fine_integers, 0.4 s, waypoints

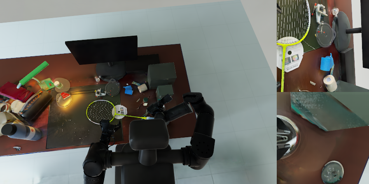R 350 -156 62, 22 -37 -90, -85 -53 1, 19. L 254 221 131, 81 -13 -57, -15 -99 2, 107. Camera 28 37 1344, 33 -1 -94, -4 -100 0
35007,-15587,6246,25046,-13955,5618,1947,25428,22129,13128,27028,-1850,14060,10658

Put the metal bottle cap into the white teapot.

33564,-14943,8985,26540,-12949,4359,2684,25428,22129,13128,27028,-1850,14060,10660
